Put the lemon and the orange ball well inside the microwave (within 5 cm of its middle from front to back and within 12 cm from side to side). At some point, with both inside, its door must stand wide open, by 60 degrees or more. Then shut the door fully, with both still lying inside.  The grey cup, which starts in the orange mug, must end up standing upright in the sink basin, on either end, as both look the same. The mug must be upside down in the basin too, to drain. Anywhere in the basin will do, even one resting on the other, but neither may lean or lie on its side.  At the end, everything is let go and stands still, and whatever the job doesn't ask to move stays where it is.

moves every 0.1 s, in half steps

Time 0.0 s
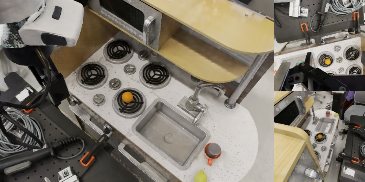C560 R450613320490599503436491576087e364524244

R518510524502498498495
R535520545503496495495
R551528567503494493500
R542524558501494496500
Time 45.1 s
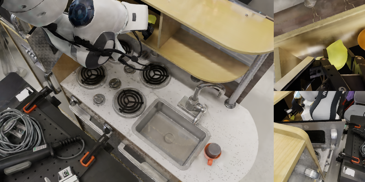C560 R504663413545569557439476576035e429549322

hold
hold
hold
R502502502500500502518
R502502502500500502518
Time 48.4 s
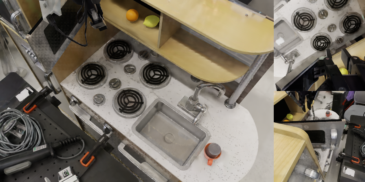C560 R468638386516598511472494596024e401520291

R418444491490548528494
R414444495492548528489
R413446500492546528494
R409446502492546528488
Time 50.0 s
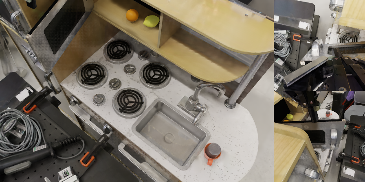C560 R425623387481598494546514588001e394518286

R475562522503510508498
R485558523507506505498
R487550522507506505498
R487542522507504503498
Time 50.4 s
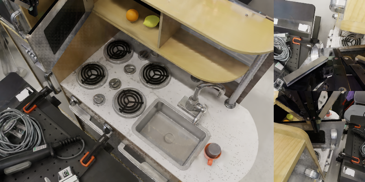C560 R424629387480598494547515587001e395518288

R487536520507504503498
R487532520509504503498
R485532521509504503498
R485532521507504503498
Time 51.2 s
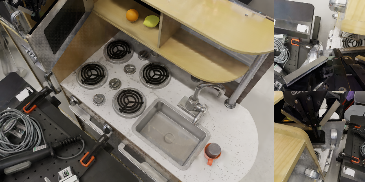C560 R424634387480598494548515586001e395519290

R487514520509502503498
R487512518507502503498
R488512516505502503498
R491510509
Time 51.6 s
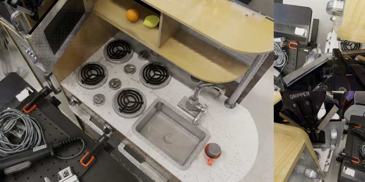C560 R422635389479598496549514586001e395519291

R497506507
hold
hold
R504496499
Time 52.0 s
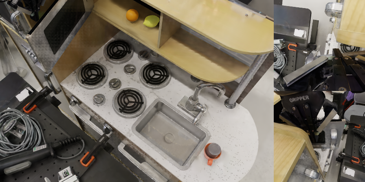C560 R422636390478598497549514586001e396519292

R502496500
hold
hold
hold
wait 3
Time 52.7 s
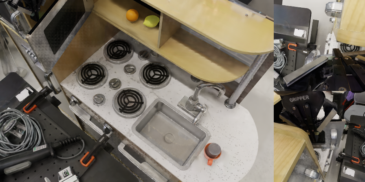C560 R422636390478598497549514586001e396519292

R528496487501492496498
R557496475503486493498
R576496466502480489498
R593498459505470483498
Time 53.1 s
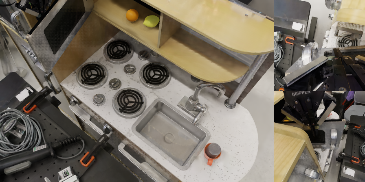C560 R429636387480598497543511590001e396519291

R597500458506462477498
R597500462508454474498
R595502463508450472498
R592502467508450472498
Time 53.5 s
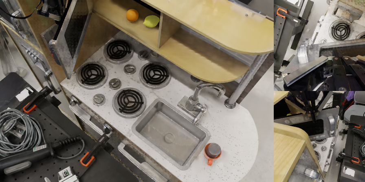C560 R443635384492600498523504597001e397519289

R593502471508448472498
R592502477508448472498
R591502484508448472498
R590502490508448472498
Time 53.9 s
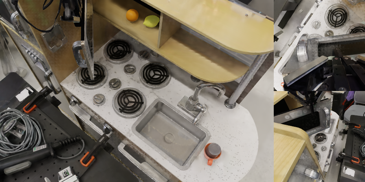C560 R456635383504600503498497600001e398519288

R588502494508448472498
R589504502508448472498
R588506508508448472498
R588508517508448472498
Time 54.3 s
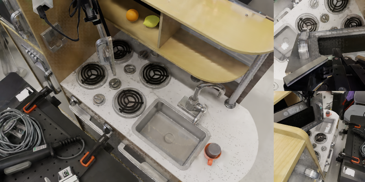C560 R469634384515598511472494596001e400519288

R587512523508446472498
R586512531508446472498
R585512535508448472498
R579512540508450472498
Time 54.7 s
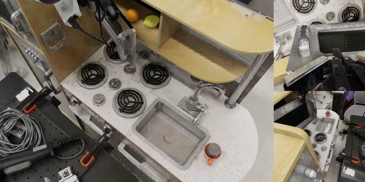C560 R480634388523595521448494585001e403520291

R572510543506456475498
R561510543507462479498
R551510543506470485498
R541510540504474487498
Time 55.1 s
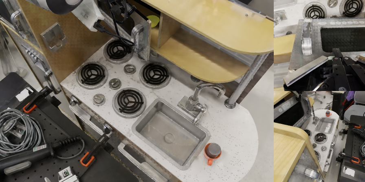C560 R488634393528591529433497574001e406522295

R534508535502480489498
R527508532503482491498
R523508531503486493498
R521508529503486493498
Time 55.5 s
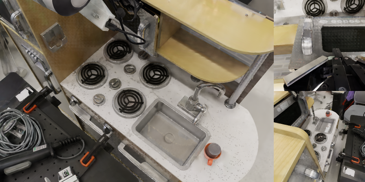C560 R492634396530590532427499569001e408523297

R520508527503488495498
R520508527503488495498
R516508522503490495498
R513508518504494497498
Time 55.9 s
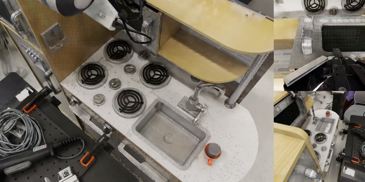C560 R494634398530589535424500565001e410524298

R508508515
R506508513
R504506514
R504506512
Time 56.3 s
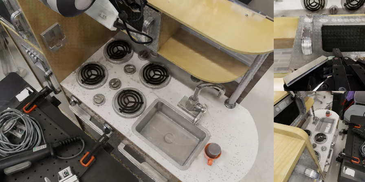C560 R494635398530588536424500565001e410524298

R504506510
R503506508
R503504504
R503500504
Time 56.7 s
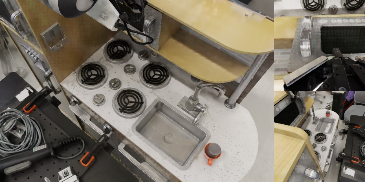C560 R494636399530588536423500564001e411525299

R503498504
R503498504
R503498504
R503498504
R503498504
R503498504
R503498504
R503498504
R485492480
R465488459
R447482435
R443482432
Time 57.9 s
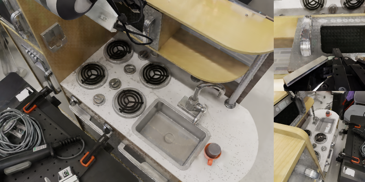C560 R493635398531588537423500564001e410524298

R452492404496500501498
R466504386492500503498
R479514370492500503498
R482514387492500503498
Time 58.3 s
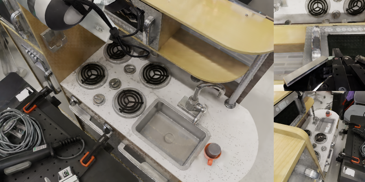C560 R493635388531588536423500564001e408521293

R494526398488500504517
R504538410485502506517
R517550412483502509513
R514548423483502509500
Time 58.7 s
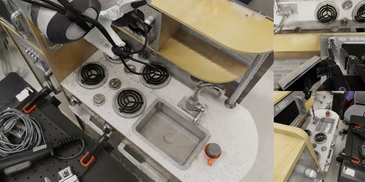C560 R497639378530590532424503565018e408521291

R521556428481502509513
R528560433481500511514
R536564434480500511511
R531554442481500509500
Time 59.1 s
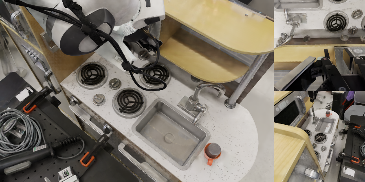C560 R503646370528593525424505565032e413523293

R535554442481498511511
R537556441481496511511
R545558436481496511507
R536550444485496510500
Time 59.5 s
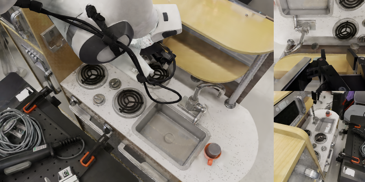C560 R511654363526595520424507564042e419526296

R536552444486496512508
R536552444488494512509
R540556443488494514507
R529546451490494512500
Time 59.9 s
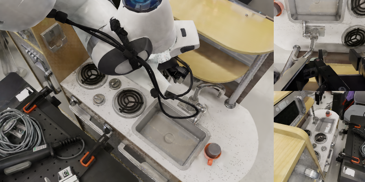C560 R519661356523596516422508562051e426531297

R531550451490494512507
R533550450490492514507
R538554447490490514505
R531546455492492513500
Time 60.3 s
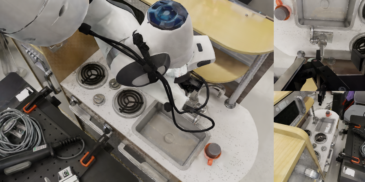C560 R527668349519597513419508559058e433535298

R533548452492492513507
R535550452492492513507
R539552449490490516500
R530544457492492513500
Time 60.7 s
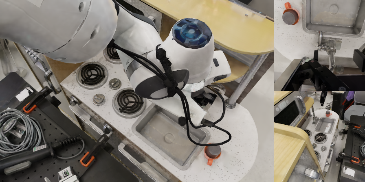C560 R535675342515598510417507555065e440541297

R534546456492492513506
R535548454492490513506
R541552449492488515500
R534542456492490513500
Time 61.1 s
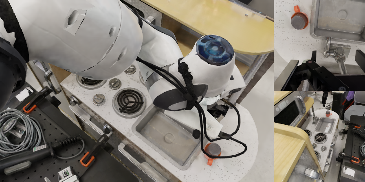C560 R542681336511599508414506551071e447548296

R537546454492492513506
R539548453492490513506
R543552451490490514505
R534544456492490511500
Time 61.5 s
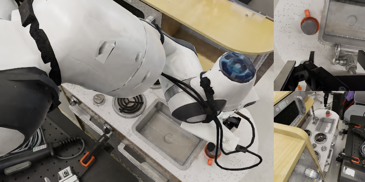C560 R550688329507599507412503548077e454556294

R536550456490490512506
R537554454490490512506
R539558453490490512506
R534552458490492512500
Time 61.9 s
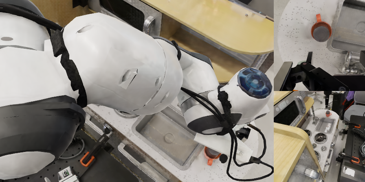C560 R557696324504600505410502544083e459565293

R521554466491492509500
R511550478493494507500
R502546486493496507500
R496540488493496507500
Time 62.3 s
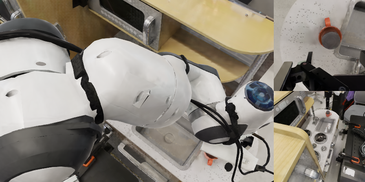C560 R560704321503600504410501543083e463574292

R494532489493496507500
R492524487493496507500
R492518485493498507500
R490516485493498507500
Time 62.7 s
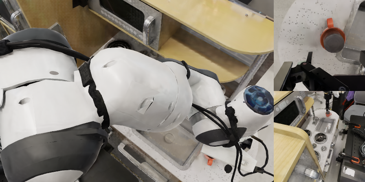C560 R561708321502600504409501542083e464578293

R490514485493498507500
R490516485493498507500
R488510486493498507500
R486506486495498505500
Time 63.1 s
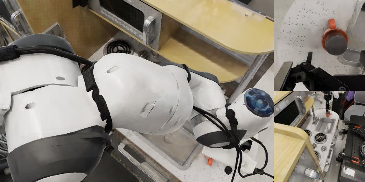C560 R562711321502600503409500542083e465581292

R486500486495498505500
R484496488495498505500
R486494488495498505500
R484494490495498505500
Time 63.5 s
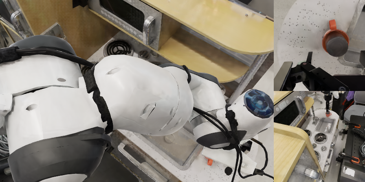C560 R562711320502600503409500542083e465581292

R484494490495498505500
R487494492497500505500
R489492496
R491492497
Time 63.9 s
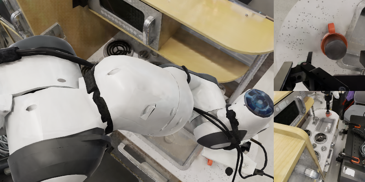C560 R561712319500600501408500540083e465581292

R494492499
R494494499
R494496499
R494500499
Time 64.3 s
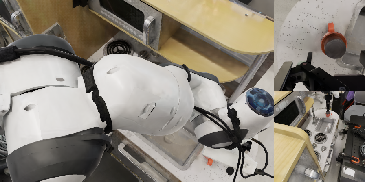C560 R561711319500600501409499541083e465581292

R494500499
R496500499
hold
hold
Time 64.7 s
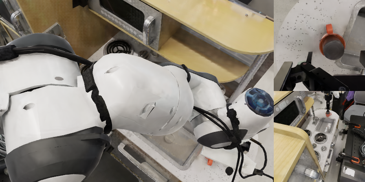C560 R560711319499600501409499541083e464580292

hold
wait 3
R502532500500498500500
R500562500500496500500
R500590500500494498500
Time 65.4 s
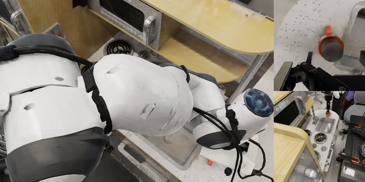C560 R558713319498600501409498541083e465581292

R507584503500494498500
R515576504501494496500
R523560506501496496500
R528542508501496496500
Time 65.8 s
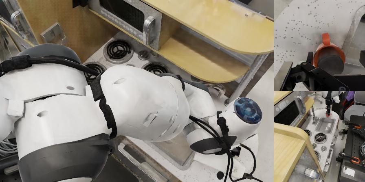C560 R556722318498600500408498540083e466586292

R528532508501496496500
R527524506
R525520506
R523518506502496498460
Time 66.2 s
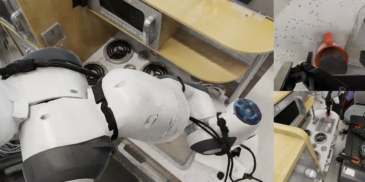C560 R557723318498600500408499540081e466589293

R521518505502496498460
R519518505502496498460
R517518503502496498460
R517516503502496498460
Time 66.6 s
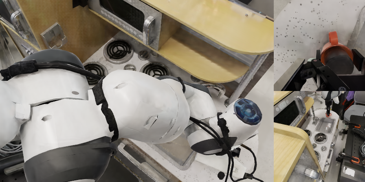C560 R558724319499600500408499540057e466590293

R515514504502498498460
R511514502502498498460
R509514503502498498460
R506514501
